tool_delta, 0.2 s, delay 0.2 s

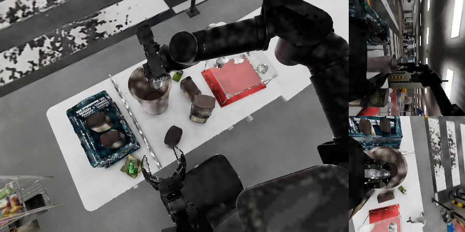R -84 683 391, -14 93 34, 93 0 37, 15. L -60 663 91, -34 -5 94, 94 5 34, 97. Camera 956, 0 95 30, 100 0 0

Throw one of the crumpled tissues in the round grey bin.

R492488521498498503547
